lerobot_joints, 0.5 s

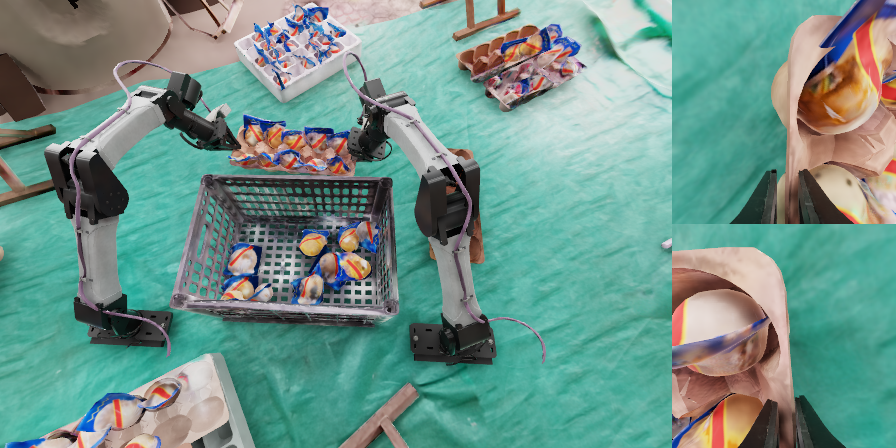R joints 22 141 129 -64 -16 30, 480 -154 90, 12 35 -93, -9 -93 -36, 8. L joints -12 142 126 -59 31 -14, 509 205 91, 12 -55 -83, -9 -84 54, 10. Camera -21 -138 788, 38 4 -92, 5 -100 -2
{"right_j1.pos": 22.1, "right_j2.pos": 140.8, "right_j3.pos": 129.2, "right_j4.pos": -63.7, "right_j5.pos": -16.2, "right_j6.pos": 30.5, "right_grip.pos": 9, "left_j1.pos": -11.8, "left_j2.pos": 141.5, "left_j3.pos": 126.5, "left_j4.pos": -59.3, "left_j5.pos": 30.7, "left_j6.pos": -13.5, "left_grip.pos": 11}

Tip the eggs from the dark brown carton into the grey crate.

{"right_j1.pos": 23.5, "right_j2.pos": 126.1, "right_j3.pos": 119.9, "right_j4.pos": -61.1, "right_j5.pos": -11.6, "right_j6.pos": 29.3, "right_grip.pos": 6, "left_j1.pos": -13.9, "left_j2.pos": 124.1, "left_j3.pos": 112.2, "left_j4.pos": -51.6, "left_j5.pos": 28.7, "left_j6.pos": -16.2, "left_grip.pos": 6}
